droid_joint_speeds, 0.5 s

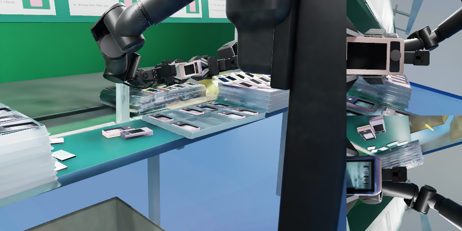R joints -36 -51 71 -94 39 -47 -18, 300 -8 212, 0 100 1, 26 -1 97, 52. L joints -49 40 -80 -73 -46 -62 31, 334 7 203, -14 -99 4, -26 0 -97, 53. Camera -628 980 384, 70 -66 -26, -69 -73 0

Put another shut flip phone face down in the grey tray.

[-0.02, -0.20, 0.00, -0.17, -0.05, 0.05, 0.24, 0.64, -0.10, 0.15, -0.09, 0.06, 0.23, -0.17, -0.26, 0.32]
